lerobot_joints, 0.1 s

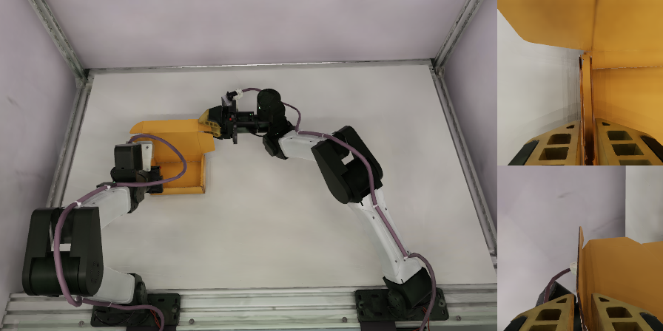R joints 34 146 99 48 -57 98, 433 154 138, -1 100 1, -13 1 -99, 10. L joints 0 85 33 0 -1 -1, 341 306 34, 61 2 -79, 2 -100 -1, 6. Camera -141 21 943, 49 2 -87, -1 -100 -3
{"right_j1.pos": 34.0, "right_j2.pos": 145.7, "right_j3.pos": 99.4, "right_j4.pos": 47.8, "right_j5.pos": -56.5, "right_j6.pos": 97.8, "right_grip.pos": 11, "left_j1.pos": 0.2, "left_j2.pos": 84.6, "left_j3.pos": 32.6, "left_j4.pos": 0.3, "left_j5.pos": -1.1, "left_j6.pos": -0.7, "left_grip.pos": 7}

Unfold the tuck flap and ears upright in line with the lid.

{"right_j1.pos": 34.0, "right_j2.pos": 145.2, "right_j3.pos": 99.1, "right_j4.pos": 47.5, "right_j5.pos": -56.5, "right_j6.pos": 97.2, "right_grip.pos": 0, "left_j1.pos": 0.2, "left_j2.pos": 84.6, "left_j3.pos": 32.6, "left_j4.pos": 0.3, "left_j5.pos": -1.1, "left_j6.pos": -0.7, "left_grip.pos": 4}
